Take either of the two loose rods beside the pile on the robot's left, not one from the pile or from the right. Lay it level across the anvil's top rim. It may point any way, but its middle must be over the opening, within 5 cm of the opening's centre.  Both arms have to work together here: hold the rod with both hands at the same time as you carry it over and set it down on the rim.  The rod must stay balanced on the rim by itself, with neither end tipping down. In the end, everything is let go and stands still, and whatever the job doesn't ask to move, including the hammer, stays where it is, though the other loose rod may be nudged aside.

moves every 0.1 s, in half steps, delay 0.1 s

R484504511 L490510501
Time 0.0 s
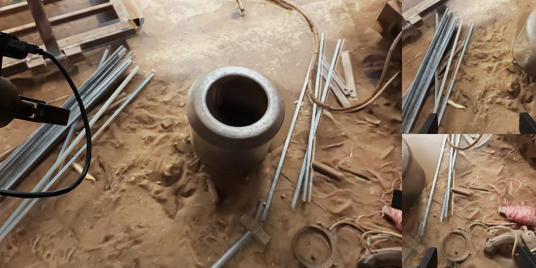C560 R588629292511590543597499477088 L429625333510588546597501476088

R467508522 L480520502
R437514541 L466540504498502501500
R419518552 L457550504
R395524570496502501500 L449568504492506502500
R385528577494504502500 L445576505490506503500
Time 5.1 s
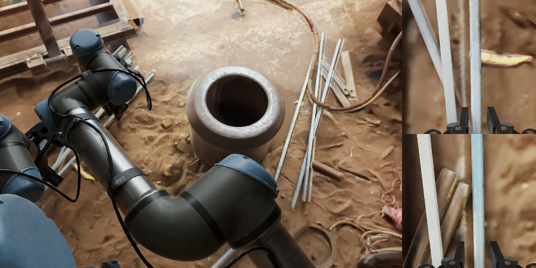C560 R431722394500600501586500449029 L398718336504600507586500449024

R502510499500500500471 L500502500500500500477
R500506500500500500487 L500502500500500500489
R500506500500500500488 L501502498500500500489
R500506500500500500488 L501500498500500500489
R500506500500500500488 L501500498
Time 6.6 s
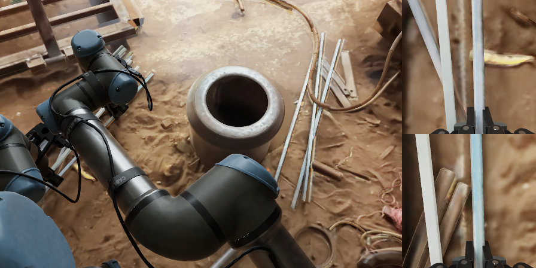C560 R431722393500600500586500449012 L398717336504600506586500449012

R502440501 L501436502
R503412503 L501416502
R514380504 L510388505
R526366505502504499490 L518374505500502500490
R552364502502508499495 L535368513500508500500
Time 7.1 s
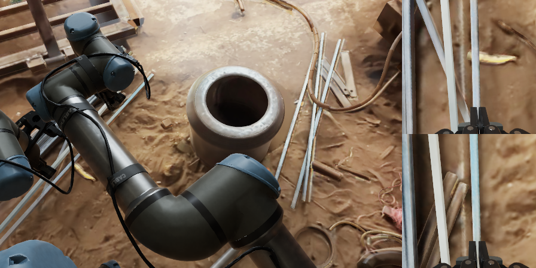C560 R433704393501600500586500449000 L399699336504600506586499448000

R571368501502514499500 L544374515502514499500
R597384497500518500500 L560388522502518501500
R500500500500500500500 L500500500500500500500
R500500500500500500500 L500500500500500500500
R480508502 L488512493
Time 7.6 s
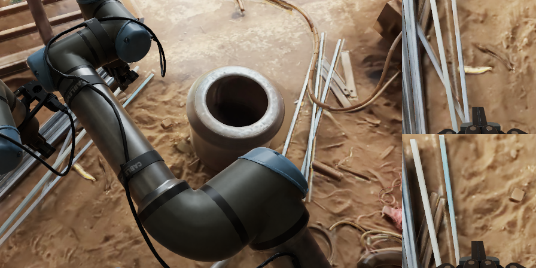C560 R441689393501600501583500444001 L405684337505600506583499444000

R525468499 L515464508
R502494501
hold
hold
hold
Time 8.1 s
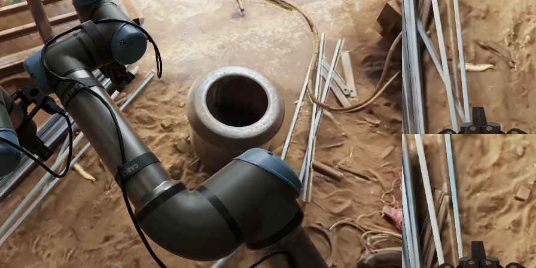C560 R443687394501600501582500443001 L406682338505600506582499443000

hold
R494504500 L487504485
R487510498 L477510469
R474522497 L453524438495496504500
R465532495500496500500 L443534423491494507500
R457550496500492500515 L427552404486488510514
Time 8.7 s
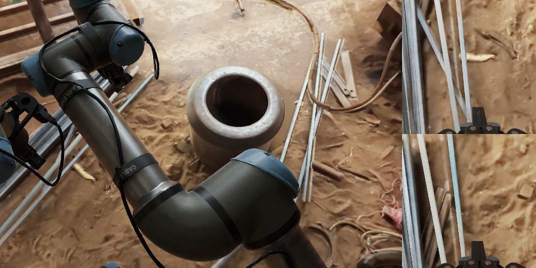C560 R438690393501600501583500444001 L397687327502600503583500445000

R454560492500490500515 L423566399484488511511
R456574492500488500530 L434576413486488508523
R462582492498488501517 L449578431489494505512
R474576495498492501515 L474556462495496504512
R482562497 L488536479
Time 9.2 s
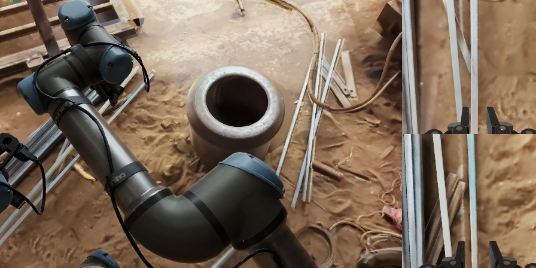C560 R431704392500600501587501450032 L385701312497600495587500450024

R493536498 L498514494
R495518497 L499508498
R498508499
R498506499
R499506498
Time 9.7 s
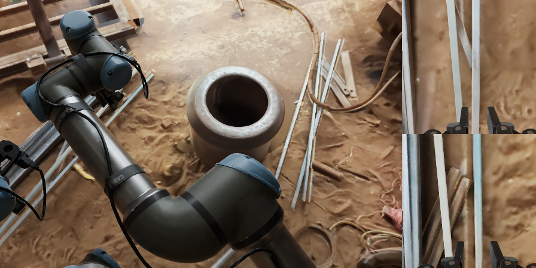C560 R430708392500600501587500450032 L385702311497600495587500451024

R499504498
R499504498
hold
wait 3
R501516496 L503516503
R505532495 L506532507
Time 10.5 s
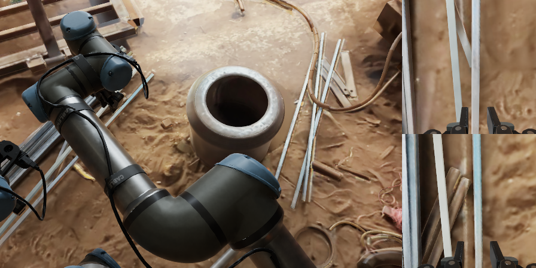C560 R430709392500600500587500450032 L385703311497600495587500451024

R507550494 L506552507
R505552496 L505558505
R503550497 L503558503
R502544499 L502552501
R500528500 L500536500
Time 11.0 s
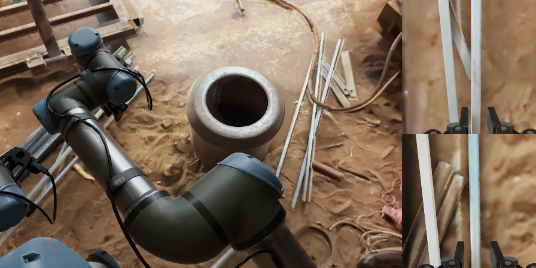C560 R431720391500600500587500450032 L386715313497600495587500451024

R502524499 L500526500
R504518499499500498469 L500512500500502500476
R502512499500500500469 L500508500500502500476
R502508499500500500471 L500502500500502500476
R500506500500500500486 L500500500500500500488
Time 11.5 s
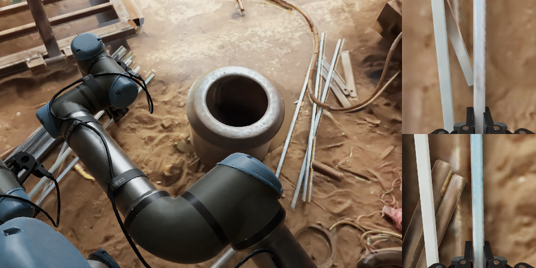C560 R431723391500600501587501450012 L386718312497600495587500450012

R502504499498500499488 L500500500500500500488
R502504499498500499488 L500500500500500500488
R502504499500500500488
R502504499
R502504499
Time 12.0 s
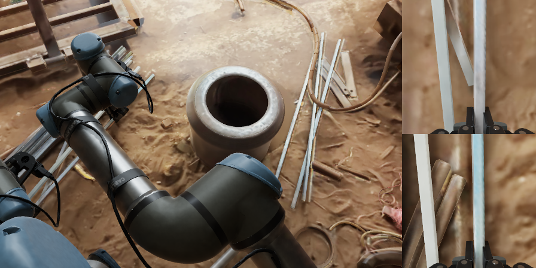C560 R431723391500600501587501450012 L386718312497600495587500450012

R502504499
R502504499
R502504499
R502504499
R502504499
R502504499
R502488499 L500484500
R502472499 L500468500
R502442499 L501438502
R501418502 L501422502
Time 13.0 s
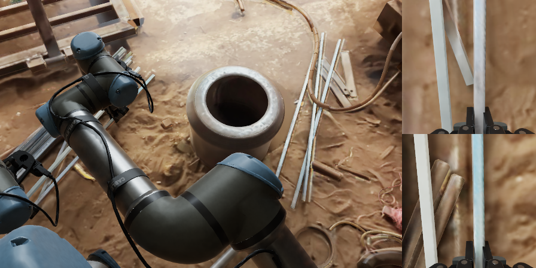C560 R431720391500600500587500450012 L386714312497600494587500450012

R509390504 L507396504
R518376505 L516382506
R540364507 L534372509
R555366509502502499490 L547374512502502499490
R580376510 L569386516
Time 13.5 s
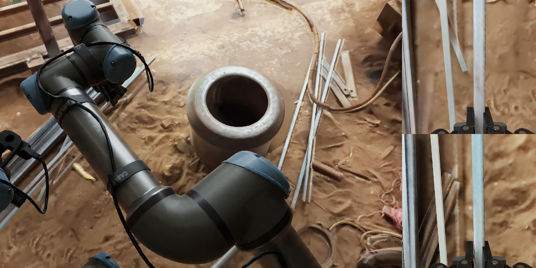C560 R437694391501600500587499450012 L392689313497600494586500450012

R593386513502504499490 L580394519502504499490
R612404512502506499490 L595412521502504499490
R618416512502506499490 L600422521502506499490
R629432513502506499490 L610440523502506499490
R632440516502506499490 L613448526502506499490
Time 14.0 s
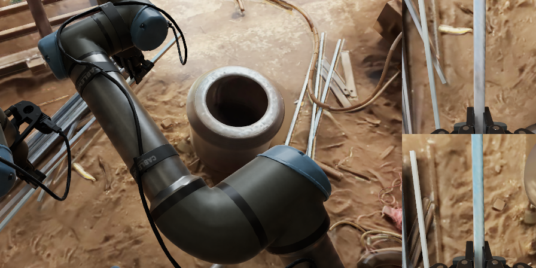C560 R461674394501600501585499447012 L413669318497600495584500446012

R638454517502506499490 L618464527502506499490
R640462516504506499490 L620472526502506499490
R642474516504506499490 L624482525502506499490
R644478515504508499490 L624486525502506499490
R644488517502506499490 L624496527502506499490
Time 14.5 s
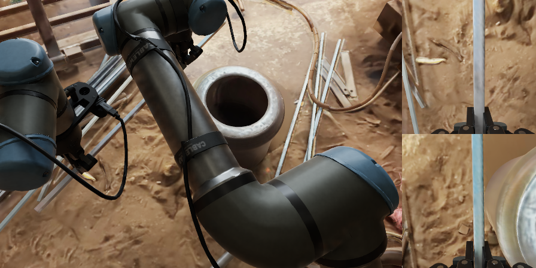C560 R492667397502600502582499443012 L440663323498600497582500442012

R644494517502506499490 L626502526
R644502517 L628510526502504499490
R644506517502506499490 L630514525502504499490
R636514517 L623522523
R627520516 L616524521500504500490
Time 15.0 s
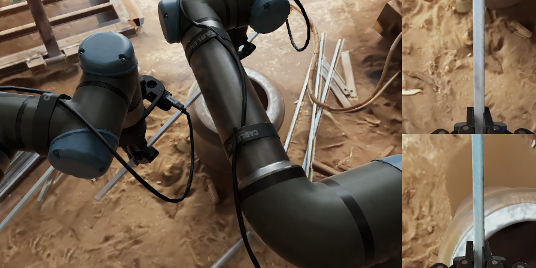C560 R524668401502600502580499439012 L469666329498600498580500439012

R604520514 L596524516
R589518512502502499490 L581522514
R561514510 L557518509
R548516507 L543514506
R524508504 L521506502
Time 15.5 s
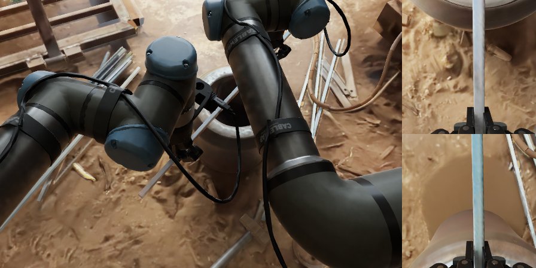C560 R542672403502600503579500439012 L486671332498600498579500438012

R513504502 L509502502
R504502501
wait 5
R502504501 L500502500
R502508501 L500506500
R502510501 L500508500
R502510501 L500510500
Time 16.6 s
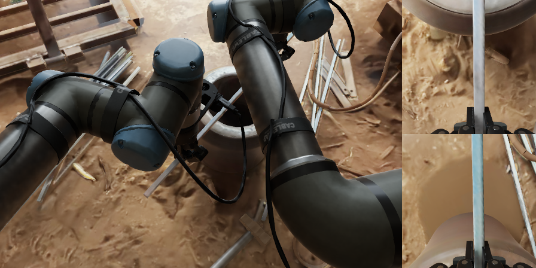C560 R543674403502600503579500439012 L487672332498600498579500438012

R502508501 L500508500
R502506501 L499508498
R502504499 L499506498
R502504499 L499506498
hold
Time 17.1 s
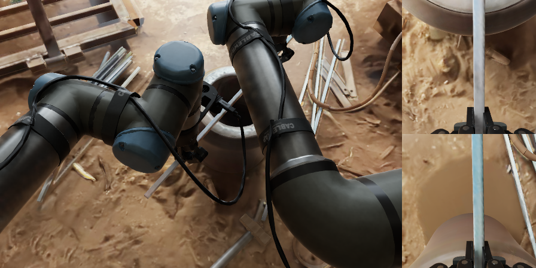C560 R543675403502600503579500439012 L488673332498600498579500438012

hold
hold
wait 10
R502502501500500500525 L499502498500500500525
R502502501500500500525 L499502498500500500525
R502502499500500500525 L499500498500500500525
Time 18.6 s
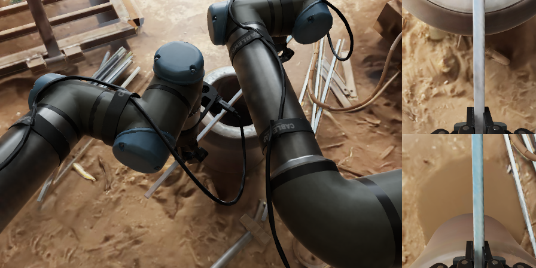C560 R543675403502600503579500439023 L487674332498600498579500438021

R500502500500500500514 L500498500500500500516
R498480499 L500476500
R498456501 L501456502
R498424499 L501422502
R498408501 L501408502
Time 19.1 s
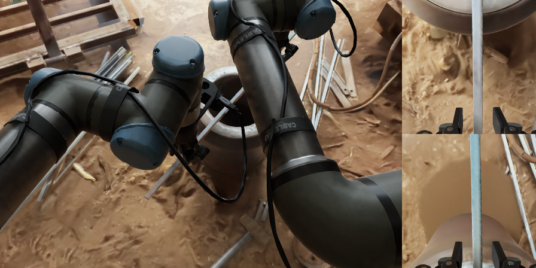C560 R543668403502600503579500439036 L487667332498600497579500438037

R498418499 L501410502
R498434501 L501428502
R499468498 L500462500
R498486501 L501482502
R498504499
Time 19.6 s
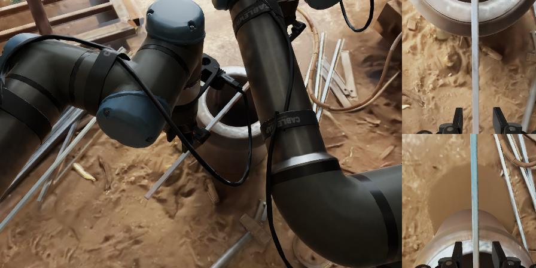C560 R543655403502600503579500439036 L487654332498600498579500438037

hold
hold
hold
hold
hold
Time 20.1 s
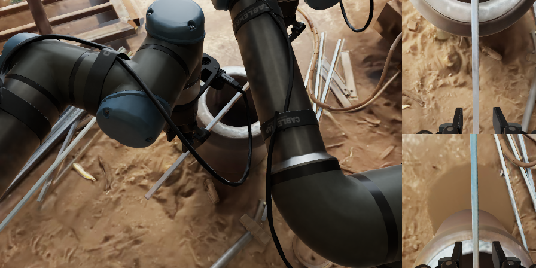C560 R543655403502600503579500439036 L487654332498600498579500438037

hold
hold
hold
hold
hold
